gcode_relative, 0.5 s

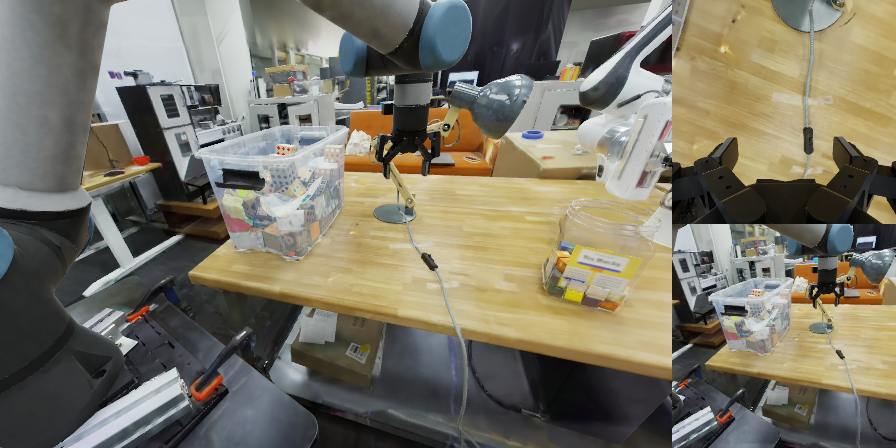R 652 -209 216, 0 1 -100, 64 -77 -1, 85. Camera 69 -416 420, 71 52 -48, 56 -82 -6

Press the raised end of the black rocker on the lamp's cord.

G91 G1 X-17.5 Y-67.5 Z-102.1 A0.0 B-0.2 C5.0 S84.9
